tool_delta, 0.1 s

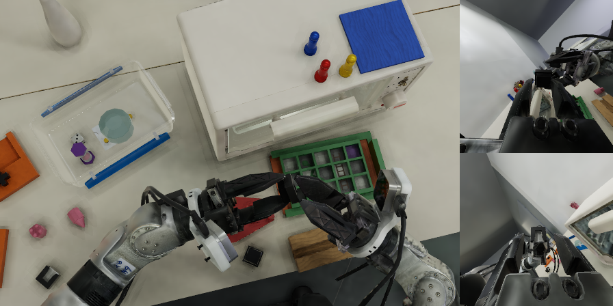R 89 608 110, -80 -43 42, -1 70 71, 44. L 61 606 115, 93 -26 27, 37 67 -64, 25. Camera 819, 0 97 26, 100 0 0

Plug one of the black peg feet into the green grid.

R500499510500501500501 L500500500500500500475
